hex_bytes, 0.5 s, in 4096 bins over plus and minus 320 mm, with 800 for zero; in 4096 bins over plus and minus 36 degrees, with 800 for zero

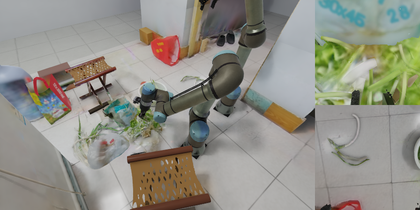R 313 316 1112, -10 98 18, -87 0 -50, 87. L -114 916 712, -20 98 8, 38 0 92, 26. Camera 1014, 0 74 67, 100 0 0

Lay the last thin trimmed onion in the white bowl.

8008008008008008000168018CE5DE820798742C4D
